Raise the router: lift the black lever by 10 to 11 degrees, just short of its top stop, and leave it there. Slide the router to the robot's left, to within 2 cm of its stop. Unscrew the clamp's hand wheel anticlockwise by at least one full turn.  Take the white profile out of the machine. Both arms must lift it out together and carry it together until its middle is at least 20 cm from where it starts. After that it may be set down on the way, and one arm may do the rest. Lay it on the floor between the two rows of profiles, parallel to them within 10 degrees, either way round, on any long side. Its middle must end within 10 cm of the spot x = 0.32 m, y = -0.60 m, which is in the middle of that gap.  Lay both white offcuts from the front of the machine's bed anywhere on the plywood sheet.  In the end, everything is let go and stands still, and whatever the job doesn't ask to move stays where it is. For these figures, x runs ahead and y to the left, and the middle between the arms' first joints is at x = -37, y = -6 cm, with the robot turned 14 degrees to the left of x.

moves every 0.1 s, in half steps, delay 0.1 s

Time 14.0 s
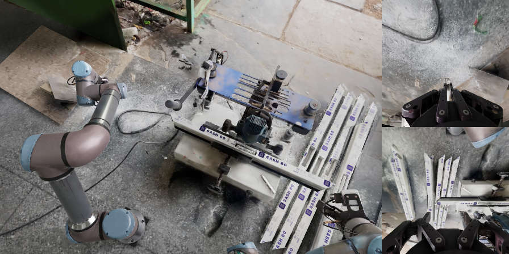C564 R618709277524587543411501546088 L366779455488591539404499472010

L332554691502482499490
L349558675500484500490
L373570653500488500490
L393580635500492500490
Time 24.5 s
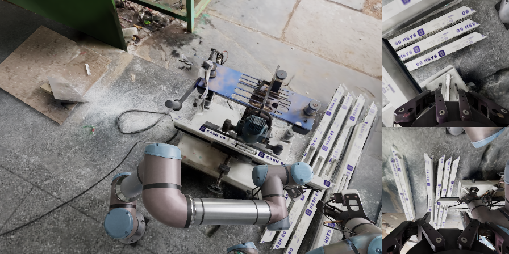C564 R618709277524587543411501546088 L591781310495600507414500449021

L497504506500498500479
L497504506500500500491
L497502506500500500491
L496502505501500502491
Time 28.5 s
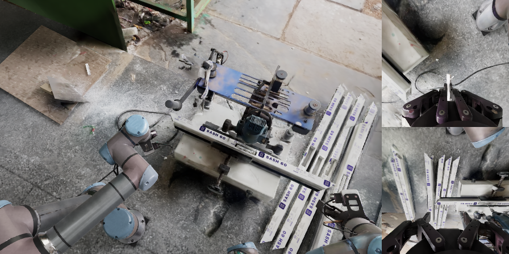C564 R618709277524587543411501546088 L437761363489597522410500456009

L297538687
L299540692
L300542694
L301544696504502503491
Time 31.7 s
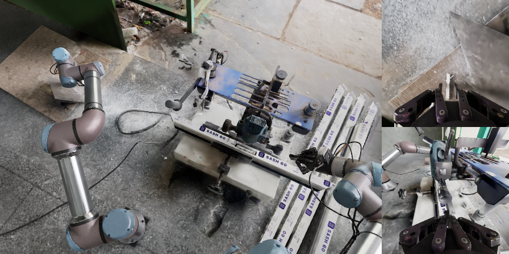C564 R605745334445571544561500579000 L324805484488596526409500458034

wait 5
R489500506 L503488496
R478500510 L503474494
R466500516 L510448481500500500540
R459498520 L516420471503500501540
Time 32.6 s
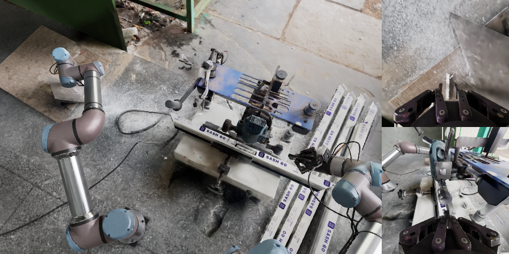C564 R603746335444571544562500579000 L324803484488596526409500458034

R459496520 L537402439503500501540
R460496519 L557392412501500502540
R462496518 L589384386501500497537
R464498517 L616378369500500496522
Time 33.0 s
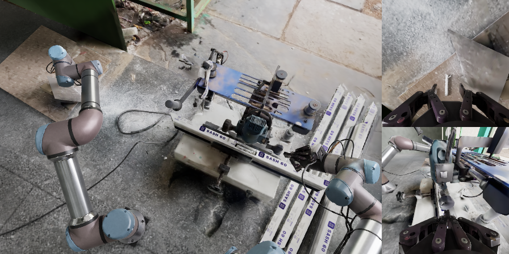C564 R599745338444571543562500579000 L326794477488596526409500458070

R453498523 L650378365500498491513
R444498528 L679378365499498485512
R428498534 L703386367498498483500
R419498539 L718394369497500481500
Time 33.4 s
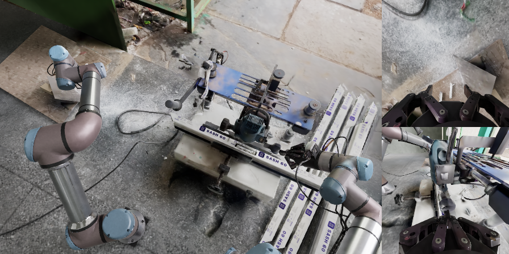C564 R594745340444571544562500579000 L342779462491596526410503457087

R411496541 L725406365495502482500
R407496543 L729418360493504483500
R406496544 L731426355491506484500
R404496545 L732432352490508485500
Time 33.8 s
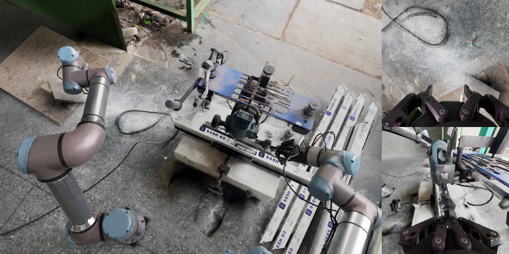C564 R583746346444571543562500579000 L372766444499597523410509457087

R404496545 L729444342489512488500
R404498545 L724456334488516491500
R415498541 L717470326485520494500
R426498535 L714480319485524497500
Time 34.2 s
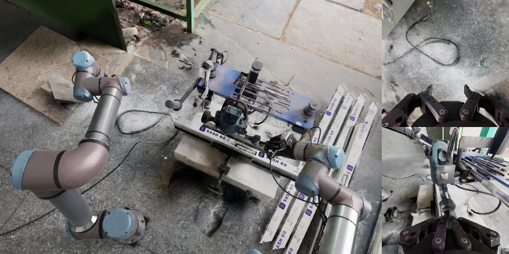C564 R573745350444571544562500579000 L395760428504598519409512461087

R448500526 L708488313484526500500
R467500515 L703494308485530501500
R494500501 L690508297484536509500
R518500490 L677520289484544513500
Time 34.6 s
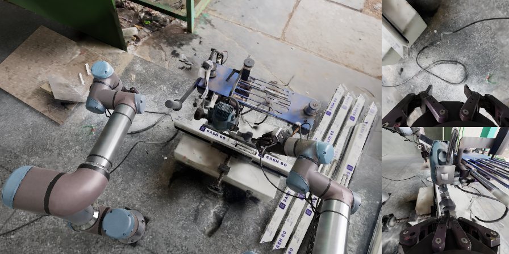C564 R566745354444571544562500579000 L421758406507599512405510470087

R555502471499500498500 L665530279485550519500
R587502455498500496500 L656538275485554522500
R612508442488494482540 L639542282487560527500
R626516434480490468540 L624546292491564530500
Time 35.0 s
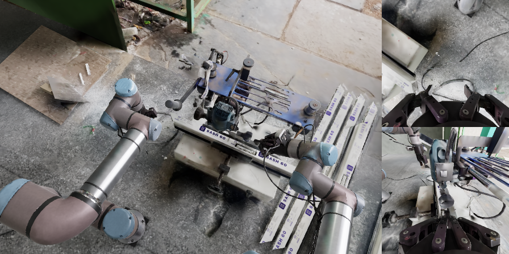C564 R571746351445571543561500579000 L442761381502600505401502488087

R636528431463482440540 L603554299497580540500
R639538429449476418540 L586560306502594549500
R636546431442472406540 L574566305505608556500
R629550435439470403536 L567572305509620563500
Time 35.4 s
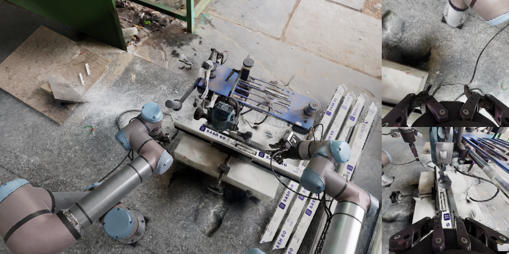C564 R586750343459586530556499583034 L456767356487599504403487520087

R608562448448474417526 L564564320512620564500
R587576460458480432526 L563556339515618562500
R559576475473486453514 L569538372527620563500
R538572486485492472500 L581522397536624562500
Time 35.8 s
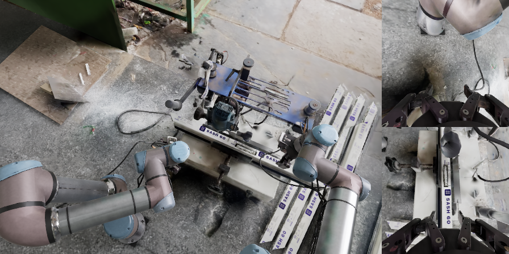C564 R600759336493600504546500589066 L465776332465591521435460565087

R520554491491496484500 L591508417545630562500
R511536494496498493500 L601500427549636562500
R505520497 L609496432550638564500
R502510499 L615494431552640563500
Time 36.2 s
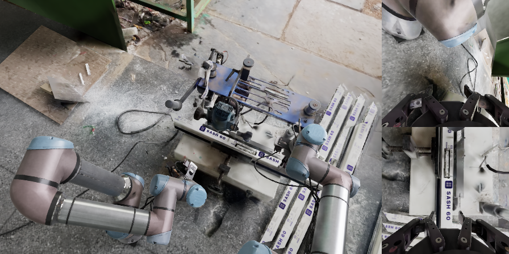C564 R603764335499600500544500590066 L474777323463577552481439577087

R502504499 L626494425558636569500
L635492418566630571500
L646494408574624574500
L653494399582618576500
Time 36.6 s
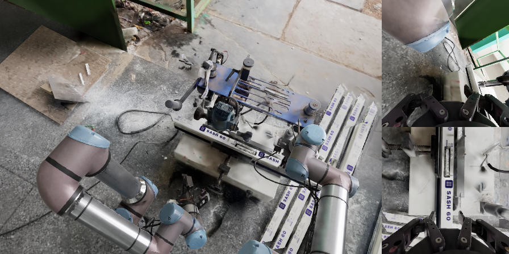C564 R603765335500600500544500590066 L488776315483553583539426555087

L651494396585610572500
L648496395584604571500
L630498405573592560500
L615498415565580553500
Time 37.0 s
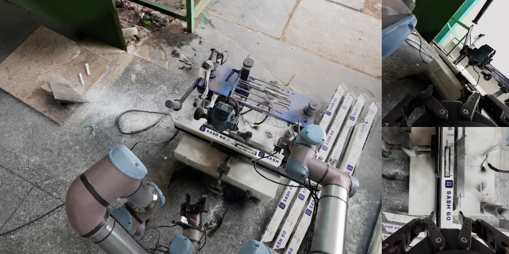C564 R603765335500600500544500590066 L508775302519518597578437496087

L587500435550562541500
L565500449537546530500
L541502466524530519500
L525502480513518511500
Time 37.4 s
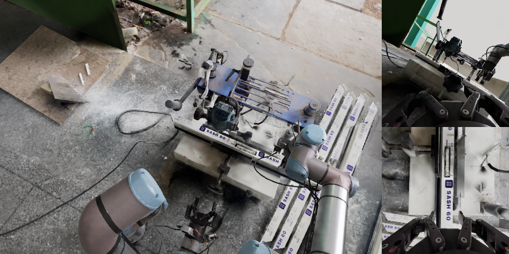C564 R603765335500600500544500590066 L518775295540504591582454466087

L512500489507510505500
L506500494504504503500
L503500496
hold
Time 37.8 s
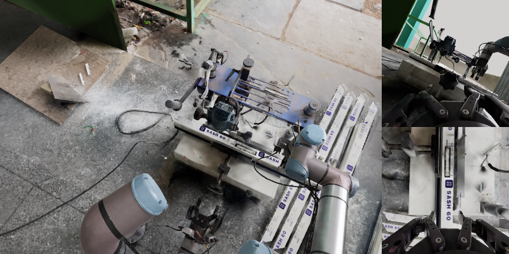C564 R603765335500600500544500590066 L520775294543502590582457462087

hold
hold
hold
hold
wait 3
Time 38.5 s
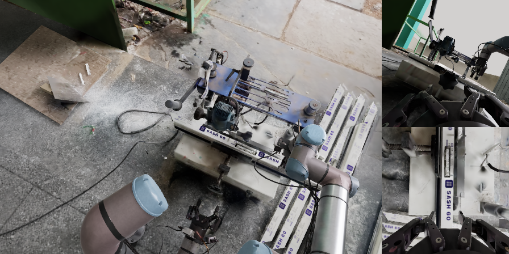C564 R603765335500600500544500590066 L520775293544502590582458461087

L501500502504500507500
L502500504507500512500
L504500507514500531500
L504500512523500547500
L508502519534500572500
L508502523546500593500
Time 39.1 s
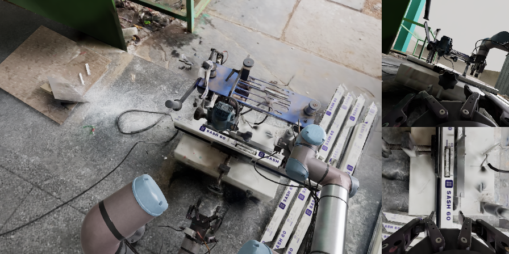C564 R603765335500600500544500590066 L520775294544502590586472458087

L511502528555502614500
L513502532563502630500
L514502534565502633500
L514502534566500635500
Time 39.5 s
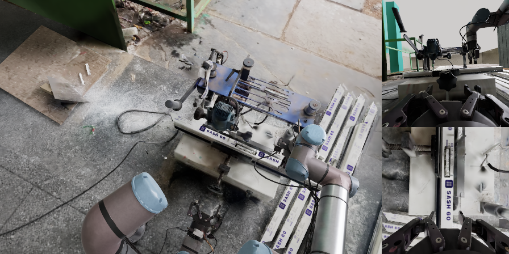C564 R603765335500600500544500590066 L522776296544502590587525457087

L512502530560500620500
L510502527553500606500
L507502521539500581500
L505500518530500559500
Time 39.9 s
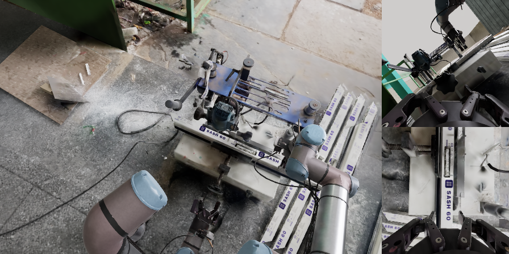C564 R603765335500600500544500590066 L524776299543501590563571469087

L504500512518500538500
L500500509511500524500
L499500507507500512500
L498500505503500505500
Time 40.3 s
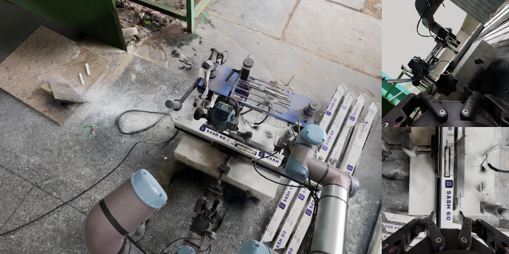C564 R603765335500600500544500590066 L524776300544501590551582474087

L498500505
L498500505
L498500505
L497500504
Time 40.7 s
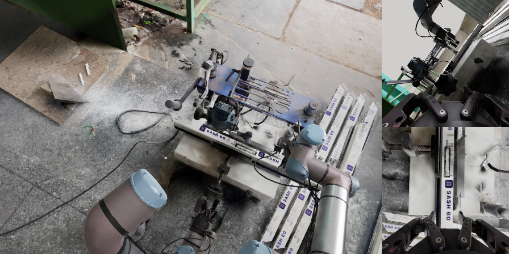C564 R603765335500600500544500590066 L524776301544501590550583475087

hold
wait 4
L505500509
L510500518
L516500534
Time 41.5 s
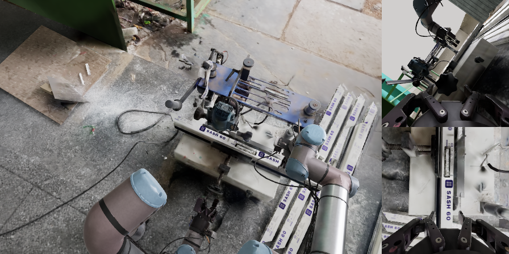C564 R603765335500600500544500590066 L524776302543501590550583475087

L520500546
L522500549
L521500548
L515494535507500512500
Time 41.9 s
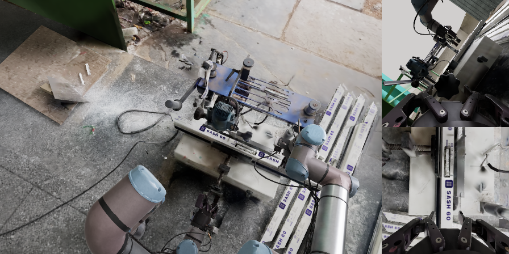C564 R603765335500600500544500590066 L526776306543501590550583475087

L507490526511500524500
L501488515510500522500
L498486508508500519500
L498490505506500511500
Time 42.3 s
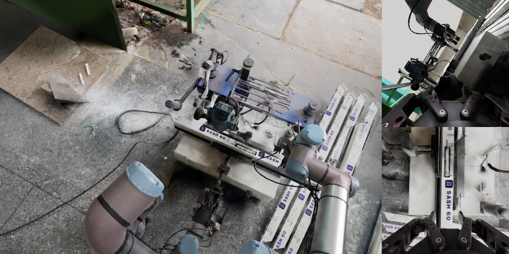C564 R603765335500600500544500590066 L527775310543501590545587477087

L497494504503500505500
L499498503492500481500
L498500501481500460500
L496504502465500426500
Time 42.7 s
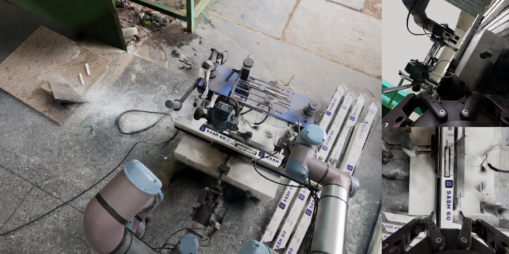C564 R603765335500600500544500590066 L527774310543501590544587478087

L495506503450500400500
L495508503442498379500
L496510502436498369500
L497512499432498362500
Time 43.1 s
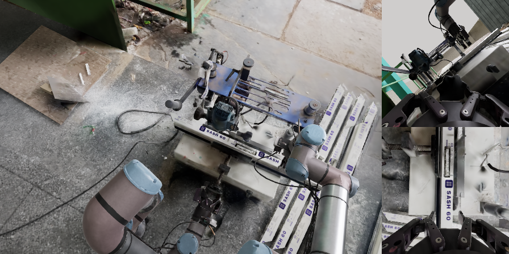C564 R603765335500600500544500590066 L526774311543502590572560465087

L497514499431498360500
L499514498430498358500
L501514497430498358500
L504514495430498358500
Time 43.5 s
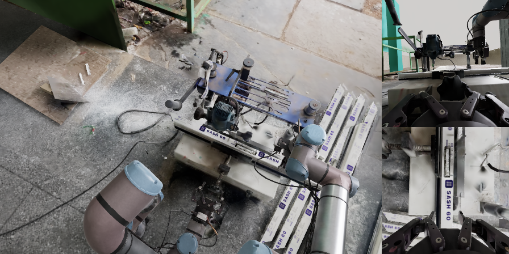C564 R603765335500600500544500590066 L526776311543502590590499457087

L507512496432498357500
L509510495432498357500
L511506494432498357500
L511498494448500392500
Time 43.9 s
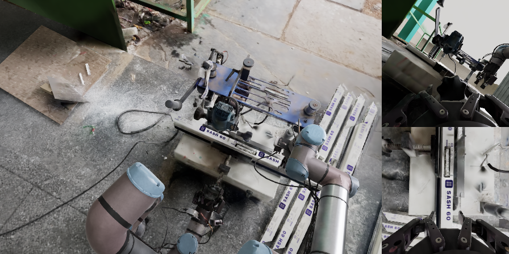C564 R603765335500600500544500590066 L526777310544502590571438467087

L511488494465500426500
L509488495480500459500
L507490496489500479500
L505494497494500489500
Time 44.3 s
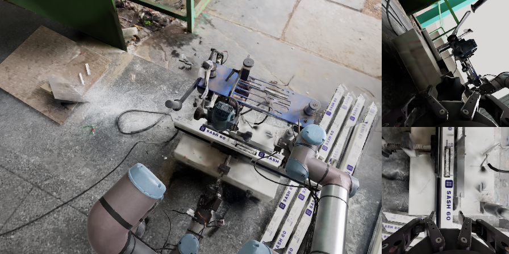C564 R603765335500600500544500590066 L527777310545501590543412480087

L505496497
L504498498
hold
hold
